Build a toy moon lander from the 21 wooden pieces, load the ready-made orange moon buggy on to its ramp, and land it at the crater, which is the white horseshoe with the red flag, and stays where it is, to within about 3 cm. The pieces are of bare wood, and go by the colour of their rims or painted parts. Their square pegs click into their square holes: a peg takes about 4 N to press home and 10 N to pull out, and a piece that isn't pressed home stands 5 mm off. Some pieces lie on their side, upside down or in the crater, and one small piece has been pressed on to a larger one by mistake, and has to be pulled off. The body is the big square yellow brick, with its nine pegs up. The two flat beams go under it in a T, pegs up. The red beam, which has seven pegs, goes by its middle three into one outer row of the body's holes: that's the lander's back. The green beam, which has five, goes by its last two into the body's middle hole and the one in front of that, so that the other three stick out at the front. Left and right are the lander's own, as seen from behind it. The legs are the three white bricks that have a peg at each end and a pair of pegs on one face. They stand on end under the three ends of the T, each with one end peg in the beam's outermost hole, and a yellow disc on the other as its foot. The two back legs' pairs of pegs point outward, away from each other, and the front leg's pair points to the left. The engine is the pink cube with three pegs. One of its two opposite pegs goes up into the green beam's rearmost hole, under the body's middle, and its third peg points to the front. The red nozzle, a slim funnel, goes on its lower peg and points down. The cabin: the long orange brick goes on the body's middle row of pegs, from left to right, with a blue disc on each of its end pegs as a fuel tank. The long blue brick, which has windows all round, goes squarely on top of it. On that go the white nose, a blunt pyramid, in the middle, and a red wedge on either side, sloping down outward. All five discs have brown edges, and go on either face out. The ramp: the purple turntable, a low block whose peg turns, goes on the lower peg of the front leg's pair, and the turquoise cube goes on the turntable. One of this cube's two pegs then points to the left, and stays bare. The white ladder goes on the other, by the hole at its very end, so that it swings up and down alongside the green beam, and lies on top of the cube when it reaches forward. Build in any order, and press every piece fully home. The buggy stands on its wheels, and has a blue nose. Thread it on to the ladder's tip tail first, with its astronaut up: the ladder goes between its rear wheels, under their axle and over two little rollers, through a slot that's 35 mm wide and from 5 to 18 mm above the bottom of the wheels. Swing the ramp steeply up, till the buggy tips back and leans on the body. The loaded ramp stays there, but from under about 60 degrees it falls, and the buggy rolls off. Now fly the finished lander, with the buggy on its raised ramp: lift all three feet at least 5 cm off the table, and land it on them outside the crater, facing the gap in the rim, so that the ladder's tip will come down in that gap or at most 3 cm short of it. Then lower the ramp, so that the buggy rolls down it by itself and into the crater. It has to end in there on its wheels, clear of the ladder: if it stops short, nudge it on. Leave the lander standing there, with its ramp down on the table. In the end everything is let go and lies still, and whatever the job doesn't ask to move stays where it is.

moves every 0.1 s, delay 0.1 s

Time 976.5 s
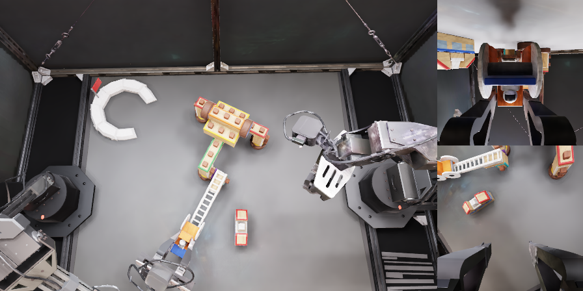C571 R550675289466594495449477417047 L477705259543527586411499545030

R523507498508480502500
R522507499508480502500
R522509500508480501500
R520510499508481500500
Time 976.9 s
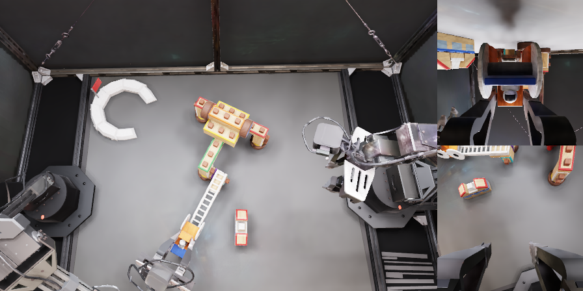C571 R559675291461592496471484406047 L477705259543527586411499545030

R512510498505487499500
R509509497504489499500
R508509498504489499500
R508508498504489499500
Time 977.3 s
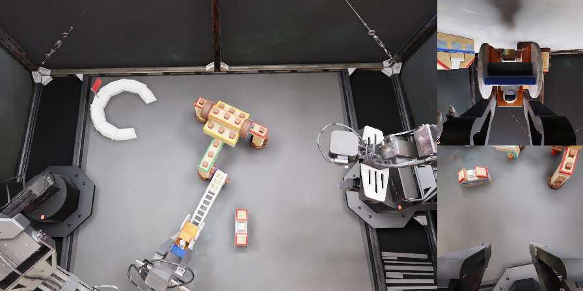C571 R564676292459591496485489402047 L477705259543527586411499545030

R506508498504491499500
R505509498504492498500
R504508497503492498500
R504509498503491498500
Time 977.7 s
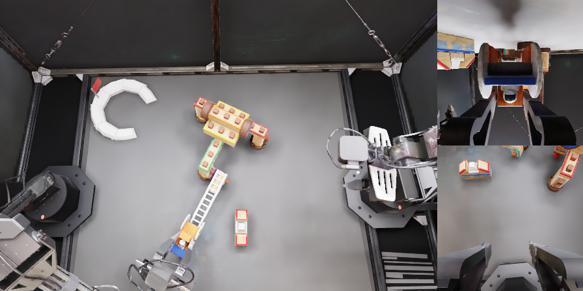C571 R568677293458591497495495400047 L477705259543527586411499545030

R503509498503492498500
R501507498501495498500
R498505497500497498500
R497506497500498497500
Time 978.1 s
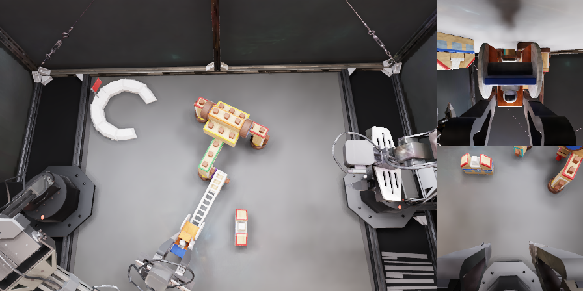C571 R570677293457590497502498400047 L477705259543527586411499545030

R496506497500499497500
R496505497500499497500
R496506497500498497500
R496505497500498497500
R496505496499499497500
R496506497500499497500
R496505497
R496505497
R496506496499499497500
